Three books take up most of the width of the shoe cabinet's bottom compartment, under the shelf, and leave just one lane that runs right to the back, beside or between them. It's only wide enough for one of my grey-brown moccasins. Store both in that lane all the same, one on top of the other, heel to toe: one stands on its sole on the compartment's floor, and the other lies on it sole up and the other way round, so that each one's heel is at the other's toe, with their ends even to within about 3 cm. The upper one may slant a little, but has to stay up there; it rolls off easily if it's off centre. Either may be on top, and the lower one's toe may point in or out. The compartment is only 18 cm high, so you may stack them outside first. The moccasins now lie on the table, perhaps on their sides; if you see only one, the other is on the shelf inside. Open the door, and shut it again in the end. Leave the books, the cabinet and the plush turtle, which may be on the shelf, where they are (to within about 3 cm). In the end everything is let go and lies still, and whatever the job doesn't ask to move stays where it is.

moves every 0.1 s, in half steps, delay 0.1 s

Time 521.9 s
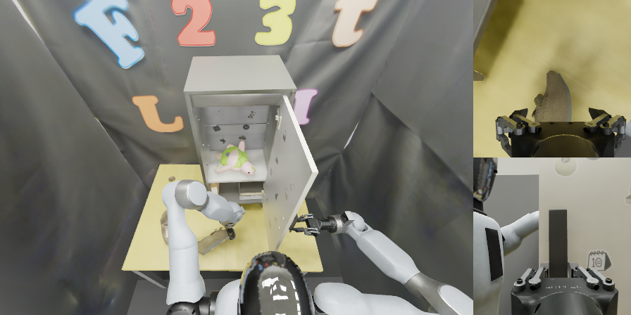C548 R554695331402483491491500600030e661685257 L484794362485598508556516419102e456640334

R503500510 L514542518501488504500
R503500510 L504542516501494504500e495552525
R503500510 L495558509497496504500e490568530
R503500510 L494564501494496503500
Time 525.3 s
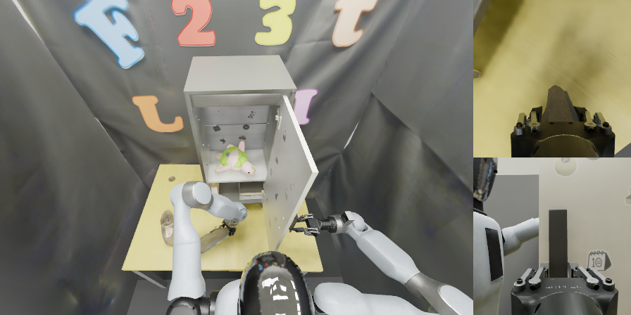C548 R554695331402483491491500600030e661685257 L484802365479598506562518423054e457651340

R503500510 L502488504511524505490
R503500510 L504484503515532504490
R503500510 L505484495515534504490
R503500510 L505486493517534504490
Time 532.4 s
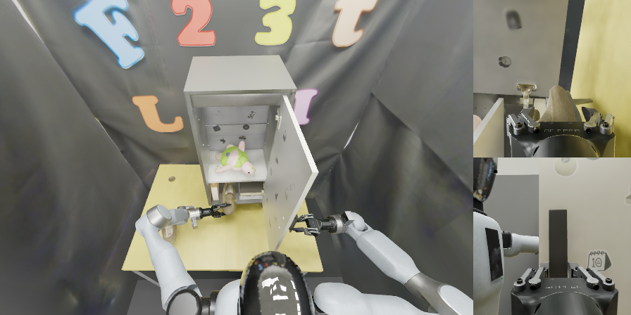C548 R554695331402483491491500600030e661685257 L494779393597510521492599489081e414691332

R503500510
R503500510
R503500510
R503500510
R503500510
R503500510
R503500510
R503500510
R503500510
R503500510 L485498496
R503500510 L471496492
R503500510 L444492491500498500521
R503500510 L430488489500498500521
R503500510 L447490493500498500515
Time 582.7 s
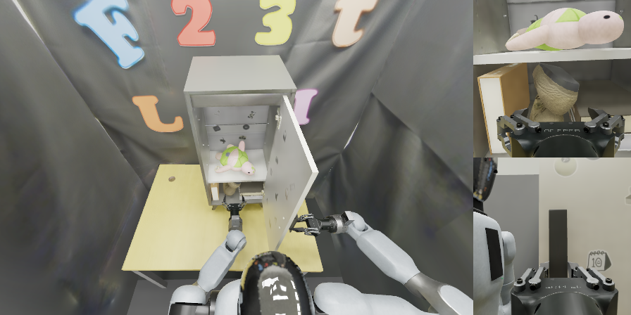C548 R555695331402483491491500600030e661685257 L496761410493513599600504506101e444772268

R503500510 L520492532503484520500e521494572
R503500508 L518492532503484522500
R503500508 L515498536500486518500
R503500510 L505502542498486516500
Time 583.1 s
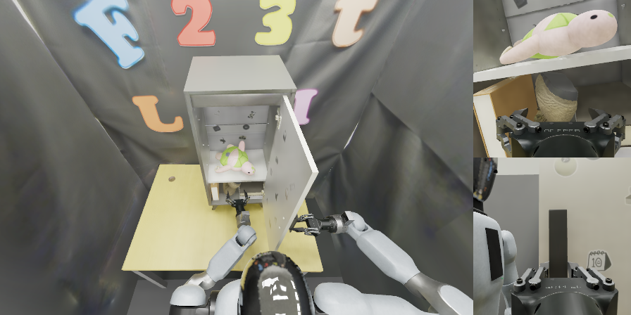C548 R555695331402483491491500600030e661685257 L499758416481509598597517518101e450771280

R503500510 L496502547500486514500e515482571
R503500510 L496504549500488512500e506476574
R503500510 L492502545499490510500
R503500508 L493506539497490506500
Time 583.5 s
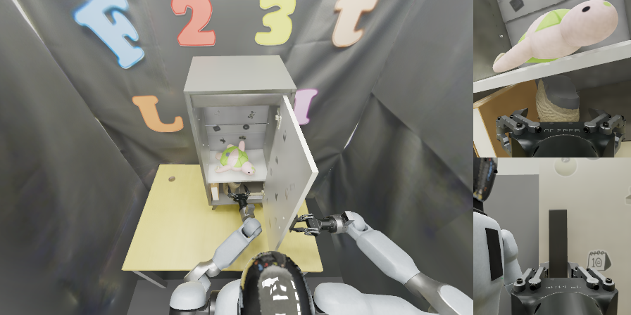C548 R555695331402483491491500600030e661685257 L499757426471506596593525526101e454768292

R503500510 L492506533499492504500e504480546
R503500510 L488504530499494504500e490478546
R503500510 L490502519
R503500510 L496504515500496502500
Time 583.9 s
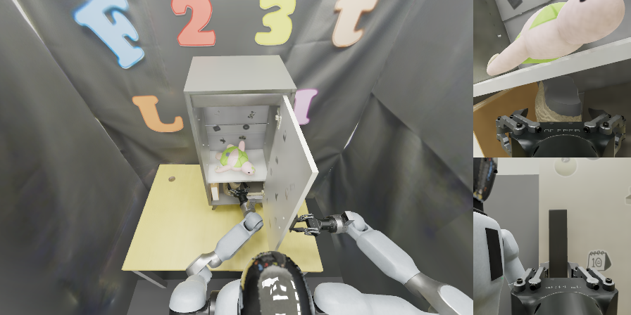C548 R555695331402483491491500600030e661685257 L497757432467506594591528530101e456764300

R503500508 L496506515
R503500510 L498502514e494484529
R503500510 L496502515498496500500e490482532
R503500508 L495498511
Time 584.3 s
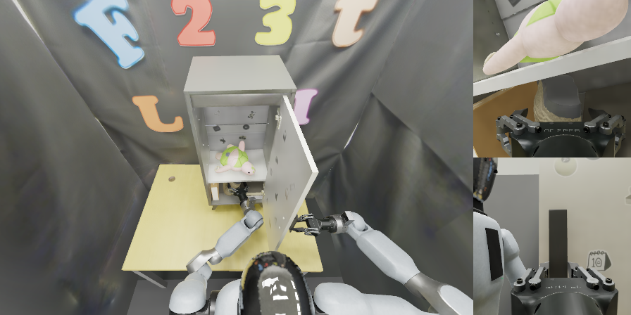C548 R555695331402483491491500600030e661685257 L496758434465506593590528532101e456763304

R503500508 L499502510
R503500510 L499504510500498502500
R503500510 L501502508
R503500510 L500504502e495494509
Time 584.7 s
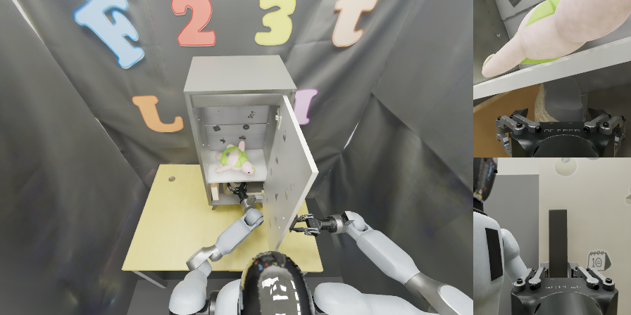C548 R555695331402483491491500600030e661685257 L496757437463506593590529534101e456761306

R503500508 L500502500e493494507
R503500508
R503500510
R503500510
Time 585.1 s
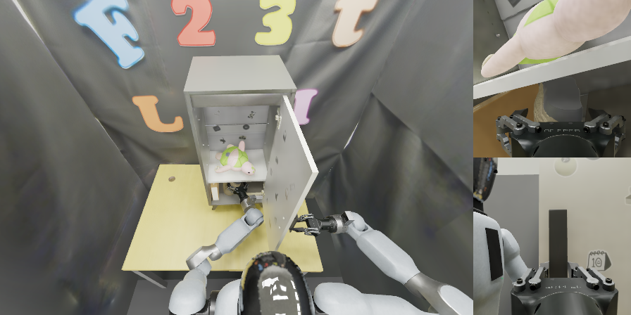C548 R555695331402483491491500600030e661685257 L496758437463506593589529534101e455760308

R503500510
R503500510
R503500508 L500500500500500500460
R503500508 L500500500500500500460
R503500510 L500500500500500500460
R503500510 L500500500500500500460
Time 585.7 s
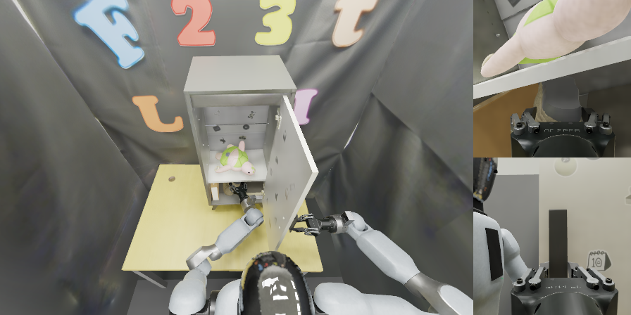C548 R555695331402483491491500600030e661685257 L496758437463506593589529534071e455760308

R503500510 L500500500500500500460
R503500508 L500500500500500500460
R503500508 L500500500500500500460
R503500510
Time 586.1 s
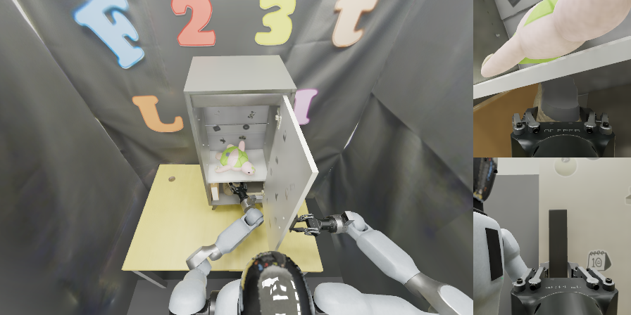C548 R555695331402483491491500600030e661685257 L496758437463506593589529534069e455760307

R503500510
R503500510 L498498498499502496490
R503500508 L496496499499504494490
R503500510 L490490497501508490490
R503500510 L487484496500510486490
R503500510 L483484494502512484490e447494493
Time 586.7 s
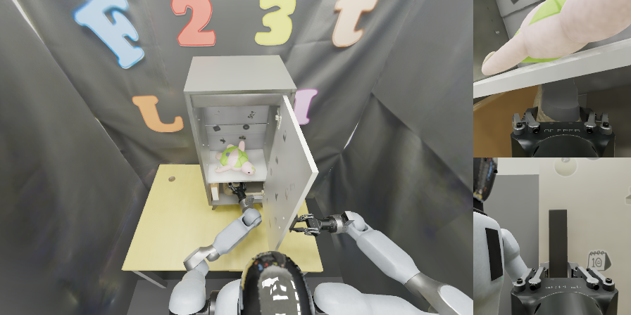C548 R555695331402483491491500600030e661685257 L495757436467508594592525530069e451760306

R503500508 L485484494502512484490e443492493
R503500508 L485486494502512484490
R503500510 L489488493502514482490
R503500510 L485490494502514484490
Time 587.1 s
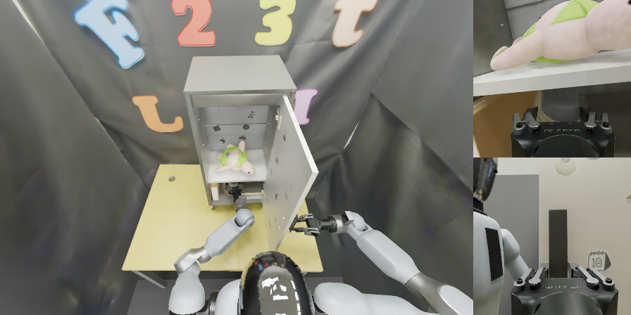C548 R555695331402483491491500600030e661685257 L492756435477512597597513522069e441759304

R503500508 L485490494502512484490
R503500508 L489492495503508490490
R503500510 L490492497503506490490
R503500510 L490494497500508488490
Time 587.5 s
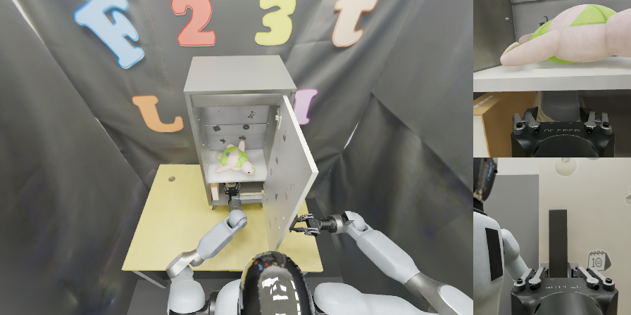C548 R555695331402483491491500600030e661685257 L489755435485513598599504515069e433759300

R503500510 L490494497501508490490
R503500510 L492494497501506492490
R503500508 L494494497501506492490
R503500510 L496494499
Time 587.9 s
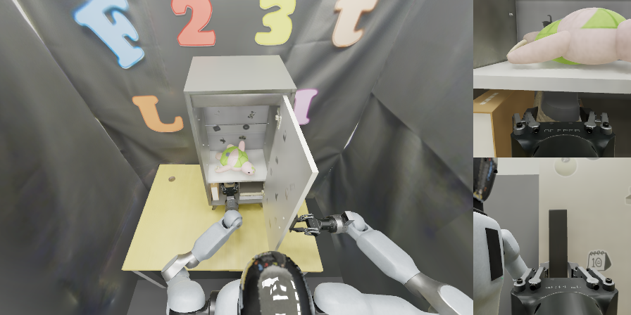C548 R555695331402483491491500600030e661685257 L488755434491514599599497510069e429759297

R503500510 L498496498
R503500508 L500496500
R503500508 L500496500
R503500510 L500496500
R503500510 L500496500
R503500510 L500496500
R503500508
R503500508
R503500510
R503500510
R503500510 L500500500
R503500508 L500502500502500502490
R503500508 L500506500504498501490
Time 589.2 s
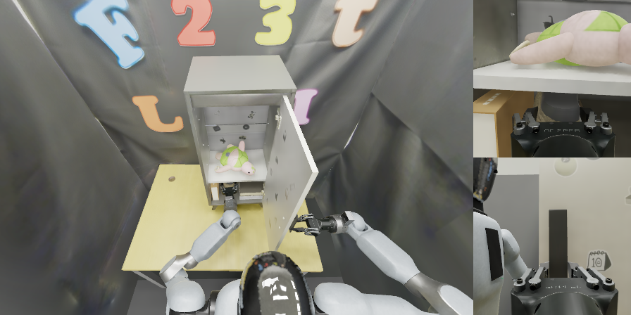C548 R555695331402483491491500600030e661685257 L487754434492513599600495509069e428758296

R503500510 L502512500506498501490
R503500510 L504514498506500501490
R503500510 L506516497506500501490
R503500508 L504514498
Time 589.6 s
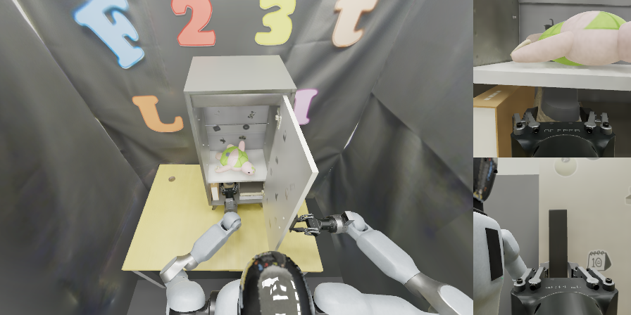C548 R555695331402483491491500600030e661685257 L487755434491508599599495509069e428759295

R503500508 L504512499502500502490
R503500510 L504508499
R503500510 L504508499
R503500508 L504506499
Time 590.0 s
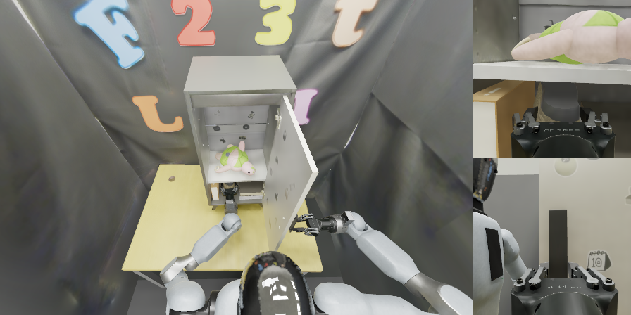C548 R555695331402483491491500600030e661685257 L487756434491506599599496510069e428759295

R503500508 L504506499
R503500510 L504506499
R503500510 L502506500
R503500508 L500500500
R503500510
R503500510
R503500508
R503500508
R503500510
R503500510
R503500510 L498500500500500500514
R503500508 L498500500502500500508
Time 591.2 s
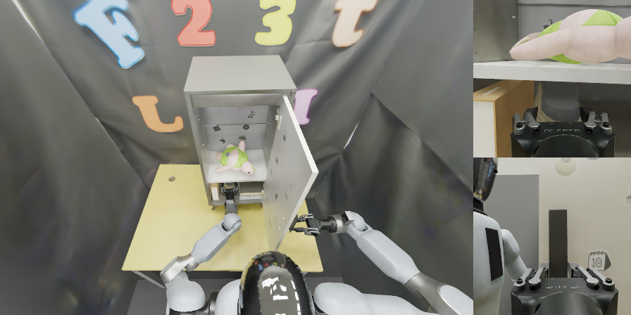C548 R555695331402483491491500600030e661685257 L487756434491506599599496509069e429759295

R503500508 L498500500502500500506
R503500510
R503500510
R503500508
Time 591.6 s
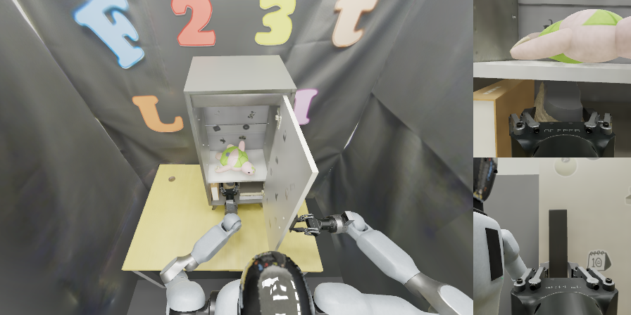C548 R555695331402483491491500600030e661685257 L487757434491506599599496509077e428759295

R503500508
R503500510
R503500510
R503500510
R503500508
R503500508
R503500510
R503500510
R503500508
R503500508
R503500510
R503500510
R503500508 L502500500
R503500508 L504500499
R503500510 L506500499500500500508
R503500510 L506500501500500500508
R503500508 L504498501500500500506
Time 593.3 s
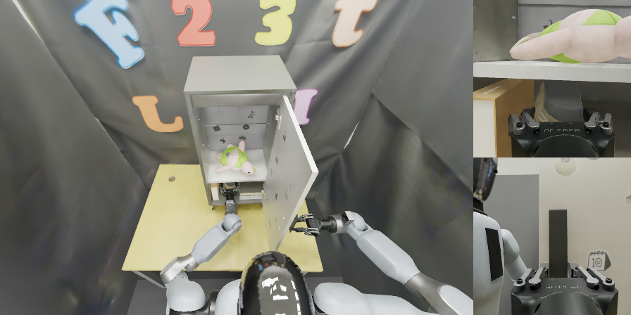C548 R555695331402483491491500600030e661685257 L488757434491505599600496509080e428759295

R503500508 L502498502
R503500510 L502496500
R503500510 L504496499
R503500508 L502498500
R503500508
R503500510
R503500510
R503500508
R503500508
R503500510 L504500499499498506492
R503500510 L506500501500498512492
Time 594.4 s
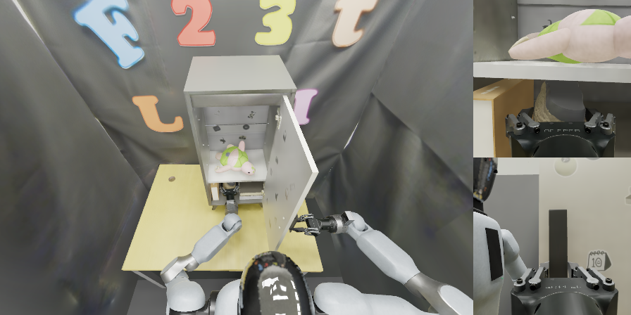C548 R555695331402483491491500600030e661685257 L488757434491505599600497509083e429759295

R503500508 L508500501500498514486
R503500508 L504504501500498516490
R503500510 L504504501499500510460
R503500510 L498504502498500502460
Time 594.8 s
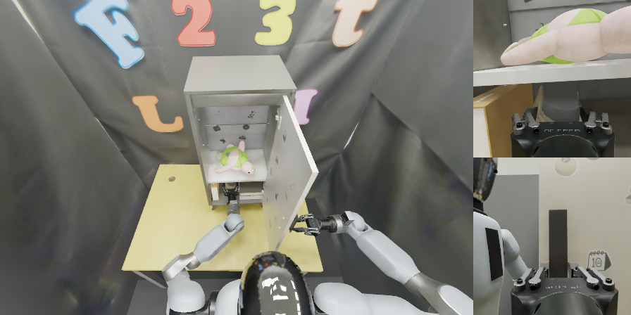C548 R555695331402483491491500600030e661685257 L490756434489504599599506510070e430759297

R503500508 L496504501500498500460
R503500508 L496504501500498500460
R503500510 L496504501500500500460
R503500510 L498504500
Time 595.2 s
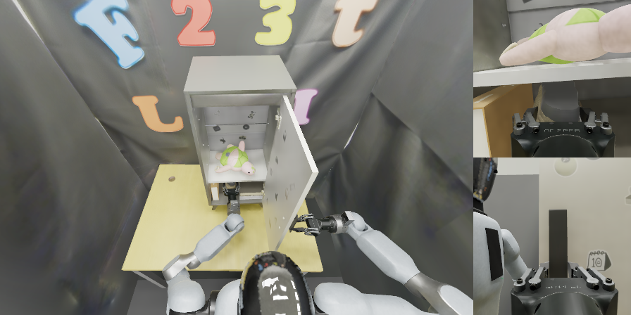C548 R555695331402483491491500600030e661685257 L490756434489504599599507510069e430759297

R503500508 L498504500
R503500508 L496500501
R503500510 L496498499498498500490
R503500510 L494494497
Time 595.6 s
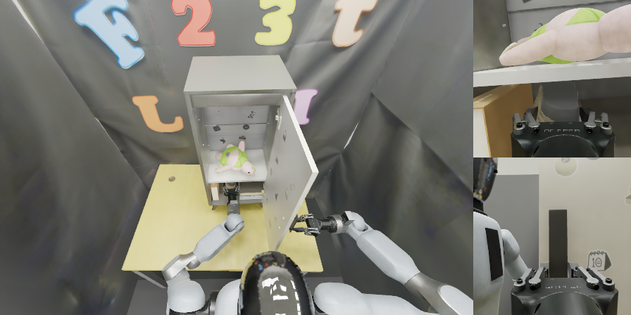C548 R555695331402483491491500600030e661685257 L490756434489504599599507510069e430759297

R503500508 L491492495498494500490
R503500508 L491492495500494498490
R503500510 L496494497500496498490
R503500510 L496496499
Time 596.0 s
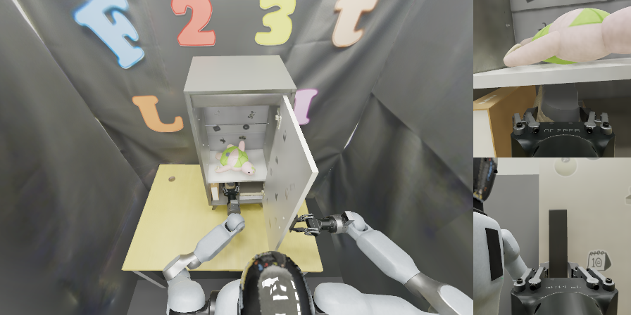C548 R555695331402483491491500600030e661685257 L488755433486506599599507513069e431759297

R503500508 L498496500
R503500508 L498496500
R503500510 L498496500
R503500510
R503500508
R503500508
R503500510
R503500510 L500500500
R503500508 L500502500
R503500508 L500504500
R503500510 L500506500
R503500510 L500508500
R503500508 L502508500
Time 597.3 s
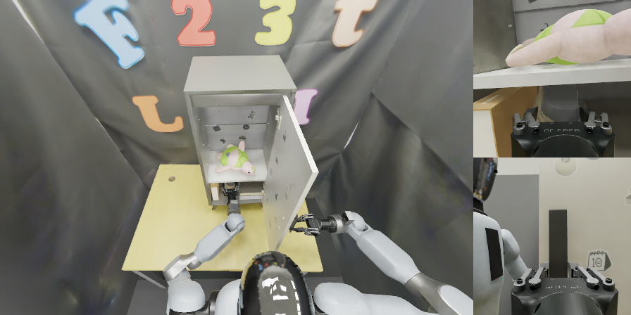C548 R555695331402483491491500600030e661685257 L488755433486505599599507514069e431759297

R503500508 L502510500
R503500510 L502510500
R503500510 L502510500
R503500508 L502510500
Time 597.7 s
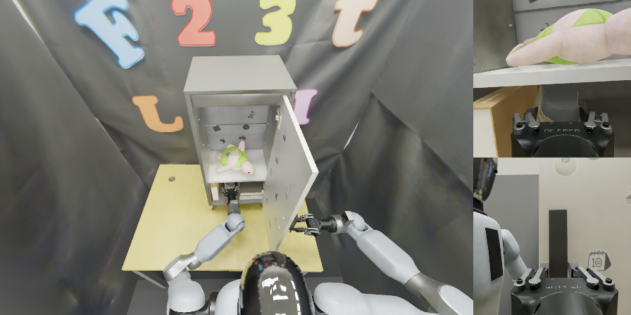C548 R555695331402483491491500600030e661685257 L488755433485505599599506514069e431759297

R503500508 L502510500
R503500510 L500500500
R503500510 L500500500
R503500508
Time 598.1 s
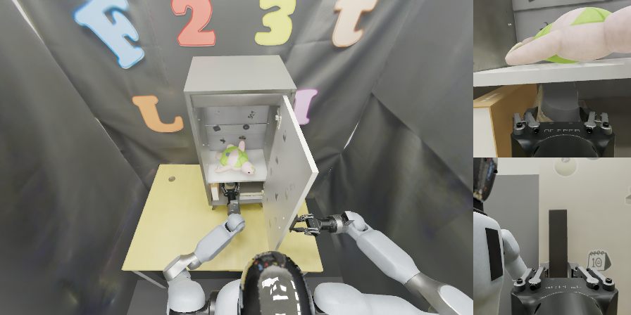C548 R555695331402483491491500600030e661685257 L488756433486505599599507514069e431759297

R503500508
R503500510
R503500510 L498498500502500500514
R503500508 L498498500502500500506
R503500508 L498500500500500500505
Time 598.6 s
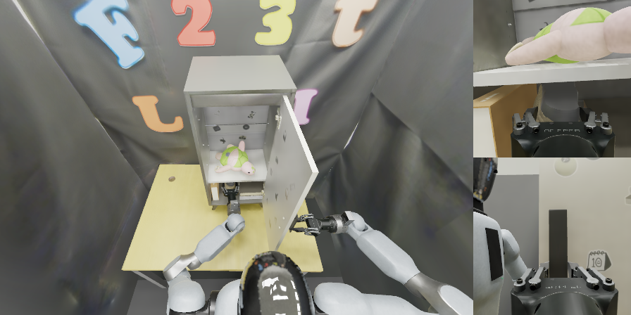C548 R555695331402483491491500600030e661685257 L488756433486505599599506514073e431759297

R503500510
R503500510
R503500508
R503500508 L502498500500500500507
R503500510 L502498500500500500507
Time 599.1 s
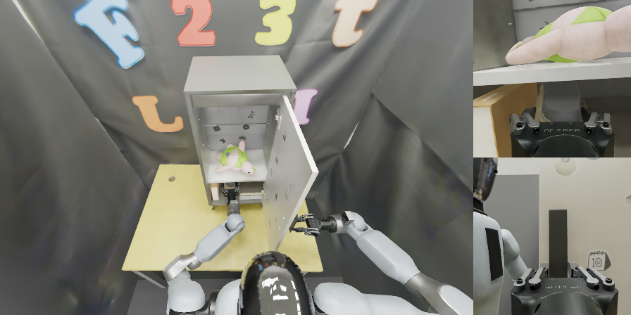C548 R555695331402483491491500600030e661685257 L488756433486506599599507514076e431759297

R503500510 L500498500500500500505
R503500508
R503500508
R503500510
R503500510
R503500508
R503500508
R503500510
R503500510
R503500508
R503500508
R503500510
R503500510
R503500508
R503500508
R503500510
R503500510
R503500508 L501500496
R503500508 L503500490
